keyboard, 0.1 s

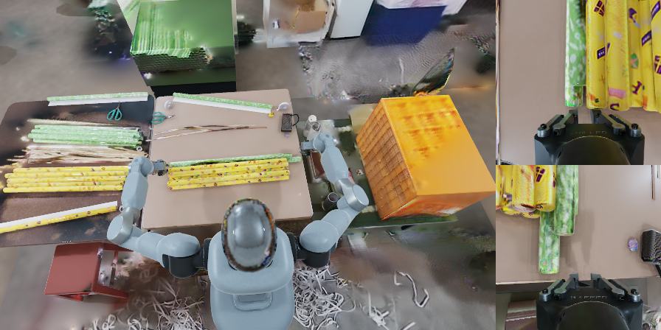R 304 1411 822, -24 89 38, -8 -41 91, 20. L -498 1414 706, 15 89 43, 9 42 -90, 20. Camera 1435, -1 89 45, 100 1 0

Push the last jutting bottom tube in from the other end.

R> d3 s11 i1 L> x1
